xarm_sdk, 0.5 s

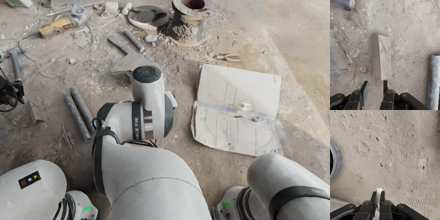R 283 27 83, 0 0 -100, -41 -91 -1, 10. L 390 557 135, 0 0 -100, 50 -87 0, 29. Camera -1 3 759, 49 -5 -87, -3 -100 4
right.set_servo_cartesian([283.0, 27.5, 83.4, -179.7, -0.1, -24.4])
right.set_gripper_position(96)
left.set_servo_cartesian([389.5, 557.3, 134.8, 179.9, -0.1, 29.8])
left.set_gripper_position(279)

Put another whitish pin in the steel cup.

right.set_servo_cartesian([344.5, 74.2, 83.5, -180.4, 0.0, -20.1])
right.set_gripper_position(2)
left.set_servo_cartesian([389.4, 557.3, 134.9, 180.0, -0.2, 29.8])
left.set_gripper_position(278)
